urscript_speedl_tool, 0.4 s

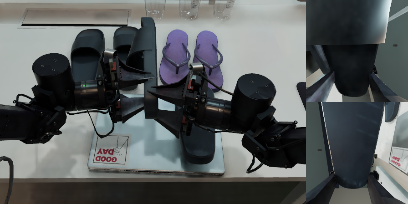R 2 460 359, -97 0 24, 0 100 -2, 64. L -1 461 392, 99 1 15, 1 -100 2, 71. Camera 674, 1 79 62, 100 -1 0

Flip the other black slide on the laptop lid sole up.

speedl(in_tool([-0.001, 0.004, 0.000, -0.01, 0.00, 0.01]), a=5) # right
rq_move(185) # right
speedl(in_tool([-0.002, 0.003, 0.000, -0.01, -0.01, 0.04]), a=5) # left
rq_move(0) # left
